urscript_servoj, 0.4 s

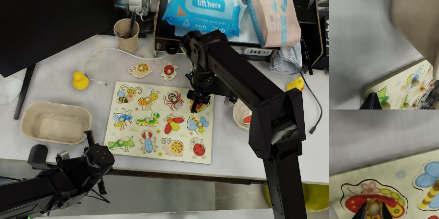R joints 26 133 113 -72 1 135, 397 -108 21, -8 -4 -100, -95 31 6, 12. L joints -46 75 19 3 -23 -136, 235 147 19, 63 -14 -76, 77 17 61, 0. Camera -3 -2 850, 40 -1 -91, 3 -100 2
servoj([0.4552, 2.3273, 1.9638, -1.2562, 0.0147, 2.3487]) # right
rq_move(220) # right
servoj([-0.8088, 1.3032, 0.3260, 0.0577, -0.3972, -2.3799]) # left
rq_move(255) # left

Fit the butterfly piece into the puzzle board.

servoj([0.4519, 2.3237, 1.9585, -1.2523, 0.0134, 2.3449]) # right
rq_move(176) # right
servoj([-0.8073, 1.3087, 0.3173, 0.0279, -0.3817, -2.3797]) # left
